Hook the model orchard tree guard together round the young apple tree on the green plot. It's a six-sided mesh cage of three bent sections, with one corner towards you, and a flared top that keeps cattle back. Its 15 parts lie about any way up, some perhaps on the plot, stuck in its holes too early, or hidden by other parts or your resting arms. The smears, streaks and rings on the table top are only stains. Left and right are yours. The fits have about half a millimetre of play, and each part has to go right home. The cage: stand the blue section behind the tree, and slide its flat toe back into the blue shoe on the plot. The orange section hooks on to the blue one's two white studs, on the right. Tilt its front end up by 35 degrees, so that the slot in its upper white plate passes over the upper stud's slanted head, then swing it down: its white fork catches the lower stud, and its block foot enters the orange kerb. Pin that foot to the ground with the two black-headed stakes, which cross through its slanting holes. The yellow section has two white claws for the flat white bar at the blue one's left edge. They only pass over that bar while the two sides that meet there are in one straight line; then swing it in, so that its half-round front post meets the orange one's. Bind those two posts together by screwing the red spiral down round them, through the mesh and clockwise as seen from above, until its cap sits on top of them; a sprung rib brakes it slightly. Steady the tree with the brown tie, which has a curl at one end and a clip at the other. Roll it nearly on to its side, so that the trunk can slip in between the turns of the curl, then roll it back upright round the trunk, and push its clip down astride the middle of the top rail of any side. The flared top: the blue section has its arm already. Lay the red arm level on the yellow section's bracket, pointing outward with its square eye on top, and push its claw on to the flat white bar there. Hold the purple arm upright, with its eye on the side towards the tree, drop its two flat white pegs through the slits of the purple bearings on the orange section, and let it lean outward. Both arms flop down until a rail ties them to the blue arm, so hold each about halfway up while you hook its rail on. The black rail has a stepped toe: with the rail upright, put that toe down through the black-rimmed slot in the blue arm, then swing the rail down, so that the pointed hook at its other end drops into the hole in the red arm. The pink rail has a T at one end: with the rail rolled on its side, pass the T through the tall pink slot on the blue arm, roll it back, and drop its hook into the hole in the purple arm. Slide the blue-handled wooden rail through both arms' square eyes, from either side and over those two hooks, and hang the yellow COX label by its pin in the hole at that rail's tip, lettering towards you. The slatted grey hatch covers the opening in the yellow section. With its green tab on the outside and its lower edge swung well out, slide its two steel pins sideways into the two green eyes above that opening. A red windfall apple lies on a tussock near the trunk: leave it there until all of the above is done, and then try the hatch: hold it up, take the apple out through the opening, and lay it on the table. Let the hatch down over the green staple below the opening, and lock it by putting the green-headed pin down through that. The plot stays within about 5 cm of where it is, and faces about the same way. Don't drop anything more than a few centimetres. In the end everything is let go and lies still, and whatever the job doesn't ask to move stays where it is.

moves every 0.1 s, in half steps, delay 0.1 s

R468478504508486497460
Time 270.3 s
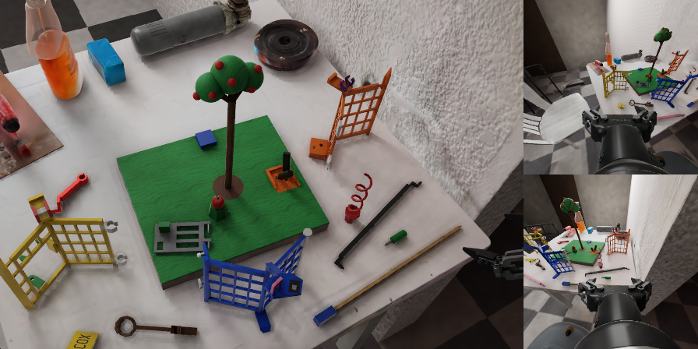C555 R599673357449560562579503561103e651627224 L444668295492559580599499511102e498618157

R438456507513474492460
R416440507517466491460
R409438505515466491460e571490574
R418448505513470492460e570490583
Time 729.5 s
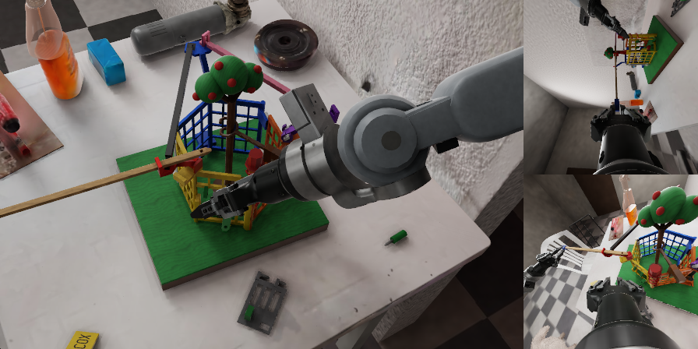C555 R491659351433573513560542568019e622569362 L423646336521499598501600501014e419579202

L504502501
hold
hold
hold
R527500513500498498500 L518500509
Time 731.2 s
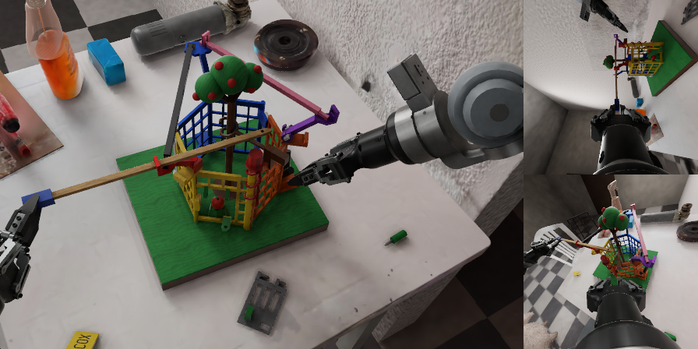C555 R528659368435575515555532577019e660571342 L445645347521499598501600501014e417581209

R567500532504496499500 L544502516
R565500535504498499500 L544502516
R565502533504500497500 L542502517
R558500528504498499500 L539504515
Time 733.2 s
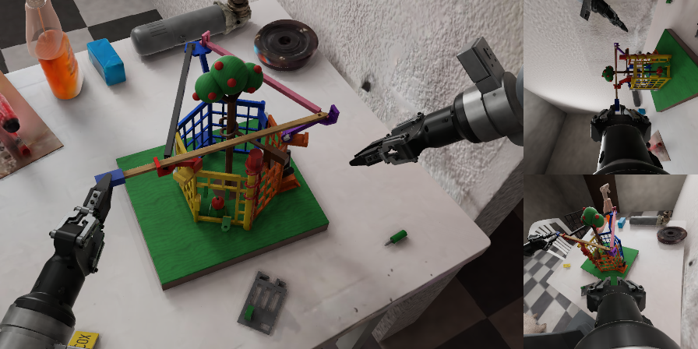C555 R549659378436575517553526581019e672571328 L464646355522499598501600501014e414586220

hold
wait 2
L504500501500500502490
L509498502503498504490
L508498501
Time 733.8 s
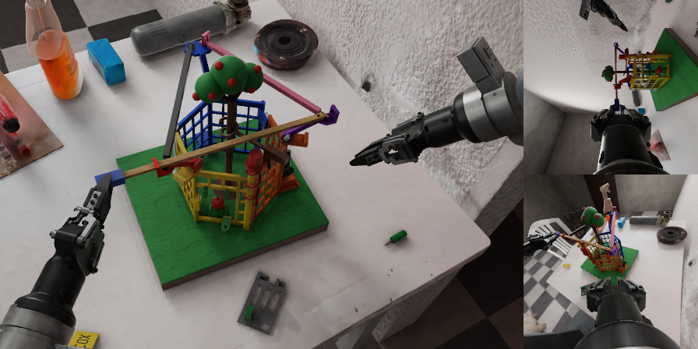C555 R549659378436575517553526581019e672571328 L464646356521499598499600501014e414586220

L506498499
hold
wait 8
L502498502
L507498503
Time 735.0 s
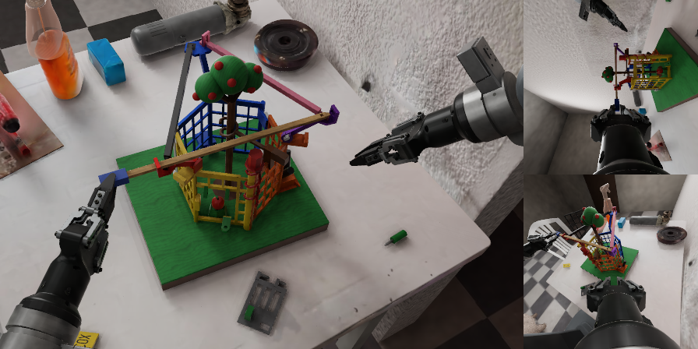C555 R549659378436575517553526581019e672571328 L465645355521498598499600502014e414587221

L509498504
L511500506
L511502506
L511502506
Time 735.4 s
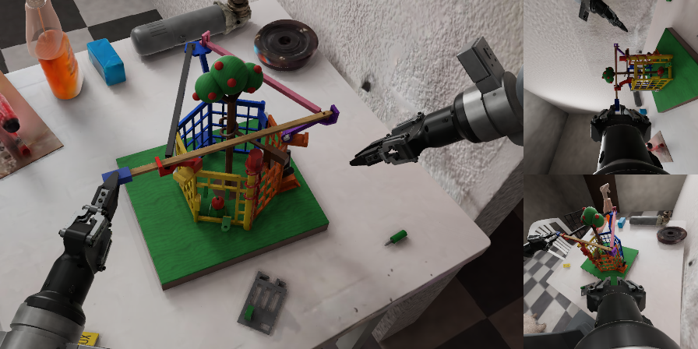C555 R549659378436575517553526581019e672571328 L467645356521498598499600502014e414587222

L511502506
L511502506
L509502504
L505500503
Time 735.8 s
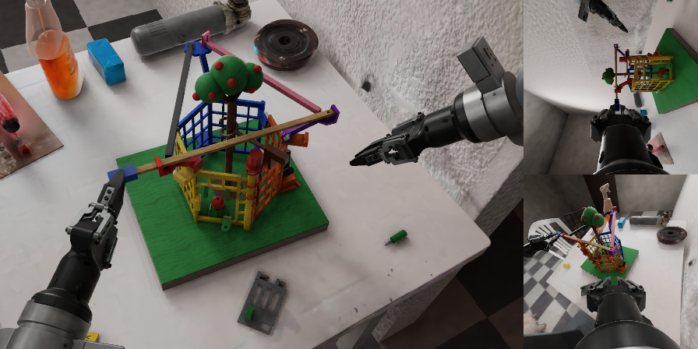C555 R549659378436575517553526581019e672571328 L468645357521498598499600502014e414588223

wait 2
L507500503
L511500506
L513500506
L513500506
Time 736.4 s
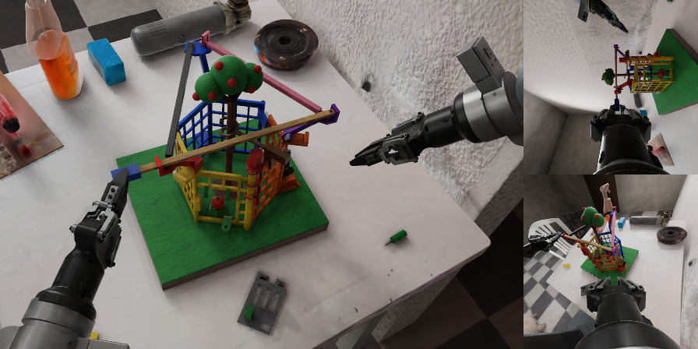C555 R549659378436575517553526581019e672571328 L470645358521498598499600502014e414588224

L513502504
L513500504
L513500506
L513500506
